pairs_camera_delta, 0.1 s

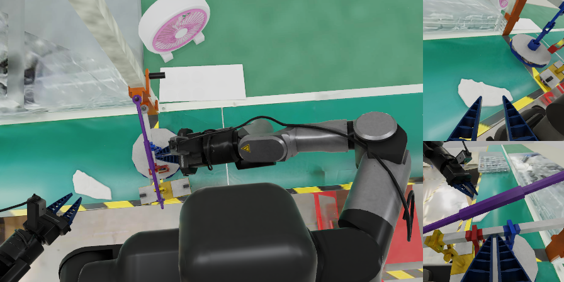R -141 41 971, -90 16 41, -9 -98 18, 5. L -402 170 1042, 45 -62 65, 89 30 -34, 31. Camera 1147, 0 -17 -99

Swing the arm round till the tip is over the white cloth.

R: position x=-14 y=+5 z=-2 rotation rx=+0.5 ry=+0.1 rz=+1.0 grip=-1 | L: position x=+0 y=+0 z=+0 rotation rx=-0.1 ry=-0.1 rz=+0.0 grip=+1
